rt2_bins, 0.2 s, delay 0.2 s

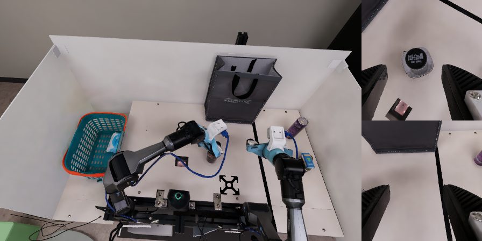R 241 -296 407, 72 -3 -69, -4 -100 0, 69. L 252 -103 355, 29 -45 -85, -84 -54 0, 69. Camera -152 38 1113, 56 2 -83, 6 -100 2

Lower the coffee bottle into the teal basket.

0 128 128 128 128 128 128 65 132 122 115 128 128 128 68
